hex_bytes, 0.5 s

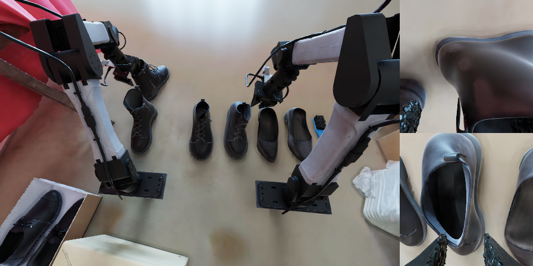R 202 555 401, -27 96 4, 95 28 -14, 33. L -331 569 584, 7 98 21, 34 -22 92, 75. Camera 719, -4 89 45, 100 4 0

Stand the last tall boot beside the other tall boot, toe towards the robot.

800800800800800800A368027EC8078237EE805A59
